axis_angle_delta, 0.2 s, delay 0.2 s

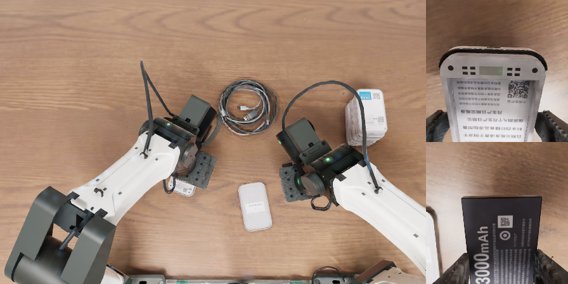R 219 -131 59, 15 2 -99, 20 -98 1, 47. L 250 109 53, 8 -4 -100, -35 -94 1, 60. Camera 26 38 890, 33 2 -95, 0 -100 -2

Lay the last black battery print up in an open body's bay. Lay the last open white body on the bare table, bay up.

right position: 1.0 -1.1 0.4; rotation: -0.13 0.22 0.97 33.9; gripper: 3.7
left position: 4.4 -0.7 0.9; rotation: 0.09 -0.04 -1.00 37.0; gripper: 5.0
